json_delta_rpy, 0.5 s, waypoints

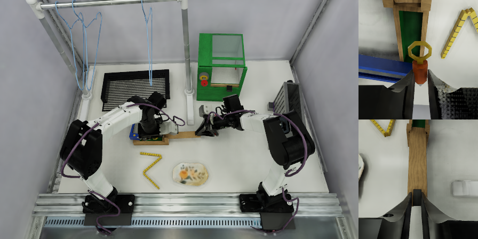R 288 -56 71, -4 93 -37, 100 4 -2, 12. L 264 170 79, 4 -4 -100, -100 -6 -4, 20. Camera -174 -13 980, 50 4 -87, 0 -100 -4

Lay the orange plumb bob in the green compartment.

{"right": {"position": {"x": 0.0, "y": 0.0, "z": -0.1}, "rotation": {"roll": -0.1, "pitch": 0.0, "yaw": -0.1}, "grip": 0.00}, "left": {"position": {"x": 10.3, "y": -12.9, "z": -3.9}, "rotation": {"roll": -1.6, "pitch": -0.5, "yaw": -3.0}, "grip": 0.00}}
